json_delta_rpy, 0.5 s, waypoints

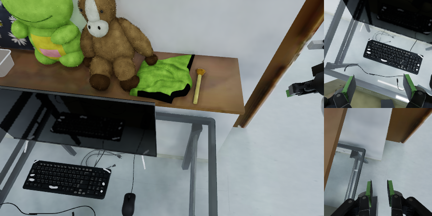R 374 -524 59, 48 -5 -88, -11 -99 0, 31. L 353 442 -5, 47 -1 -88, 0 -100 1, 88. Camera 69 -15 557, 56 -13 -82, -22 -97 0

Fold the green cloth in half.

{"right": {"position": {"x": 76.1, "y": 188.3, "z": 70.4}, "rotation": {"roll": 0.9, "pitch": 0.7, "yaw": -11.6}}}
